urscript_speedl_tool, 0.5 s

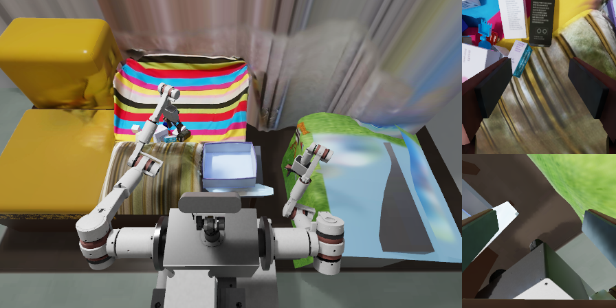R 361 1194 587, 0 100 0, 74 0 -67, 78. L -291 1135 872, 1 100 4, 83 1 -55, 58. Camera 1284, 2 85 53, 100 -2 0

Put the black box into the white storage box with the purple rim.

speedl(in_tool([0.001, 0.000, 0.000, 0.00, 0.00, 0.00]), a=5) # right
rq_move(0) # right
speedl(in_tool([0.067, 0.010, 0.061, 0.00, 0.01, 0.11]), a=5) # left
rq_move(88) # left
